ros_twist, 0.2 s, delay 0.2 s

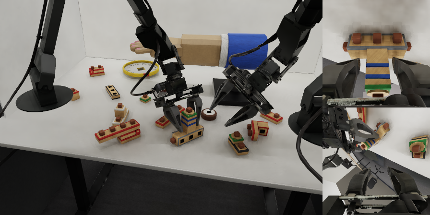R 119 -115 128, -43 64 -64, -13 -75 -65, 51. L 159 -23 57, -36 -37 -86, 71 -70 1, 51. Camera -451 -73 476, 84 17 -52, 20 -98 0

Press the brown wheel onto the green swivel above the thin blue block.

right_twist: {linear: {x: 0.000, y: 0.000, z: 0.000}, angular: {x: 0.00, y: 0.00, z: 0.00}}
right_gripper: {position: 0.067}
left_twist: {linear: {x: 0.024, y: 0.025, z: 0.050}, angular: {x: 0.00, y: 0.00, z: 0.00}}
left_gripper: {position: 0.052}
